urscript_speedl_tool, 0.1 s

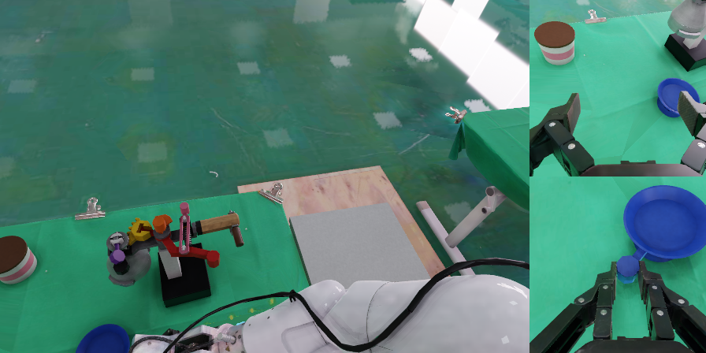R -190 721 118, -75 66 -6, -7 1 100, 23. L -429 566 78, 24 49 84, 97 -17 -18, 96. Camera 763, 6 75 65, 100 -7 0

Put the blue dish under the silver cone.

speedl(in_tool([0.000, 0.000, 0.000, 0.00, 0.00, 0.00]), a=5) # right
rq_move(232) # right
speedl(in_tool([0.000, 0.000, 0.000, 0.00, 0.00, 0.00]), a=5) # left
rq_move(0) # left
